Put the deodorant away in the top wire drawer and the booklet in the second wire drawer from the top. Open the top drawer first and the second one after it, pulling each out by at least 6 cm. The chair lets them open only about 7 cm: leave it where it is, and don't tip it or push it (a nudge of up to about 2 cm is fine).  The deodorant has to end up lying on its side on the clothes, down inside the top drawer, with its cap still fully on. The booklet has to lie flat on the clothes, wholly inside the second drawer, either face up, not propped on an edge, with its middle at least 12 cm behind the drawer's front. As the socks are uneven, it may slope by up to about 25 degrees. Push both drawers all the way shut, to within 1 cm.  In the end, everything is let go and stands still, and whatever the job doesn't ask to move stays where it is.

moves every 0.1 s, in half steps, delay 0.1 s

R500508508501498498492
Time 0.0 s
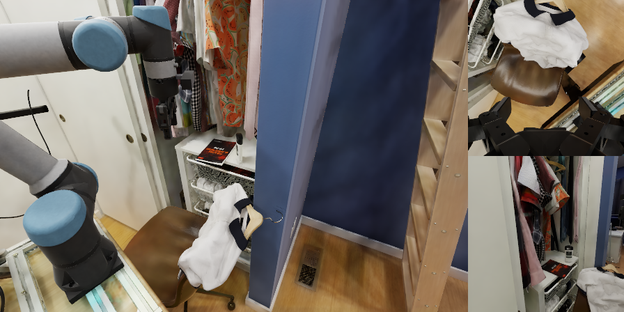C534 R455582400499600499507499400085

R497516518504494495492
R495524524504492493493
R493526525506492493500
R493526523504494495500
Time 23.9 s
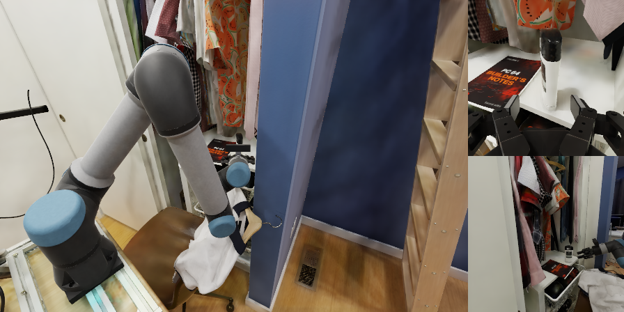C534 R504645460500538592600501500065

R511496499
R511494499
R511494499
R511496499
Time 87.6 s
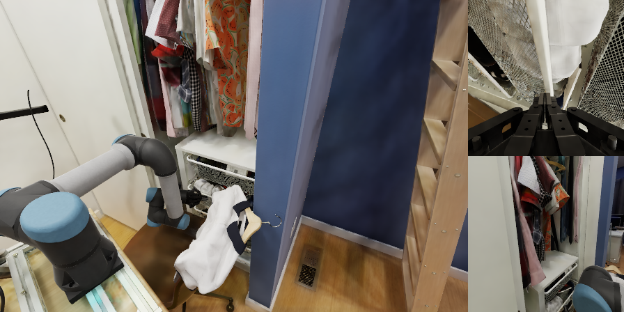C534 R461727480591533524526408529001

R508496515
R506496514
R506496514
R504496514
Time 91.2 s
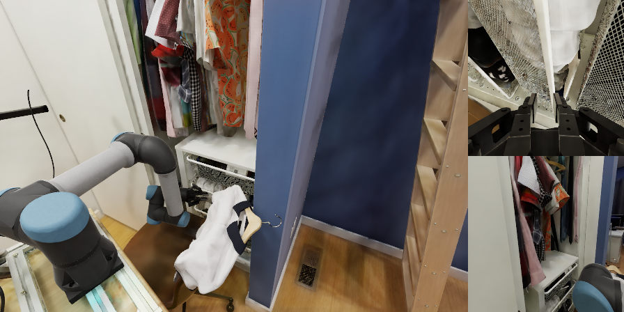C534 R460724480591534524526408529028

R463462454500500500530
R463460454500500500540
R463460454500500500529
R475474470500500500520
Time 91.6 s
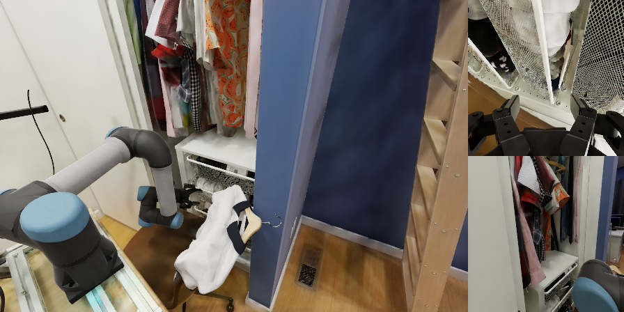C534 R454718472591534524526408529071

R487488486500500500508
hold
R497500497
hold
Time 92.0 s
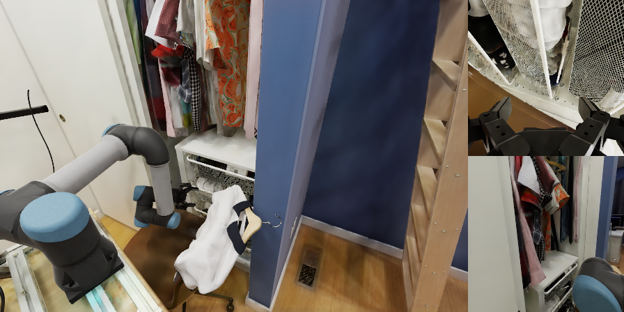C534 R452715469591534524527408529085

hold
hold
hold
hold
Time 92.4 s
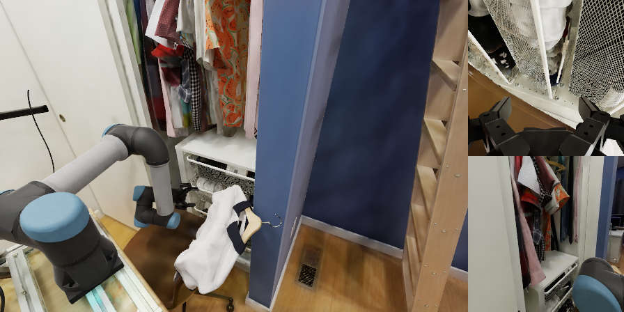C534 R452715469591534524527408529085

hold
hold
hold
hold
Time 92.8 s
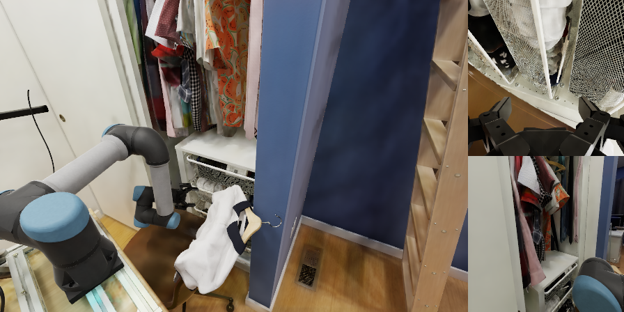C534 R451715469591534524527408529085

hold
hold
hold
hold
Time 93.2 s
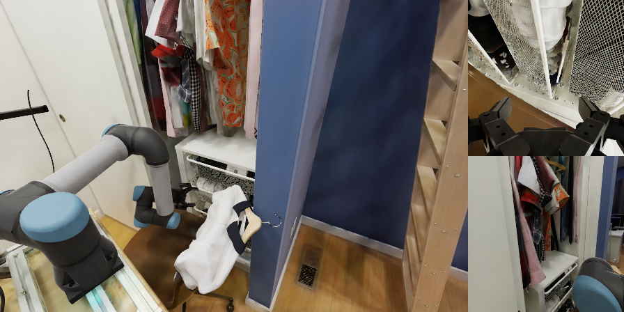C534 R451715469591534524527408529085

done
